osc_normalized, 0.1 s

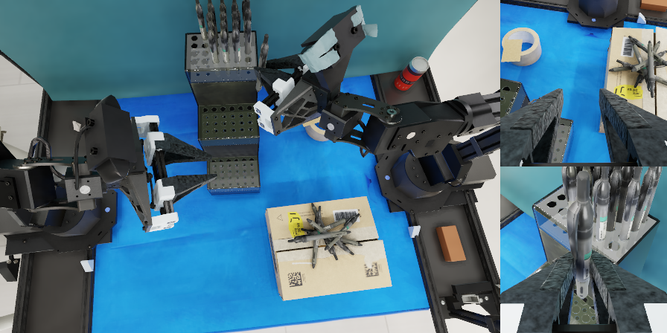R 123 -32 409, 73 61 -30, 63 -77 -2, 8. L -23 70 389, 13 -89 -44, -99 -16 3, 26. Camera -146 18 779, 29 -3 -96, -11 -99 0

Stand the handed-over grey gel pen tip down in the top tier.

[0.052, -0.001, 0.013, -0.029, 0.003, 0.015, 1.00, -0.008, 0.004, 0.014, -0.027, 0.011, 0.024, 0.03]
